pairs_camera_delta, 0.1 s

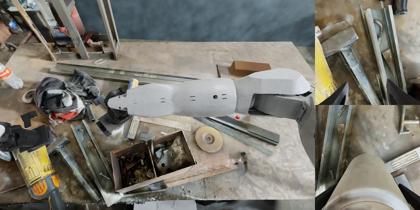R -182 82 645, -32 42 85, 65 -55 52, 77. L -441 144 641, 6 27 96, 92 -38 5, 50. Base. Head 0 58. Camera 807, 0 -53 -85

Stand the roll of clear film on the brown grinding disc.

R: position x=+13 y=-4 z=-5 rotation rx=-0.2 ry=+0.2 rz=+0.8 grip=-41 | L: position x=+0 y=+0 z=+0 grip=+1 | base forward=+0 left=+0 turn_left=+0.0 | head pan=+0.0 tilt=+0.1
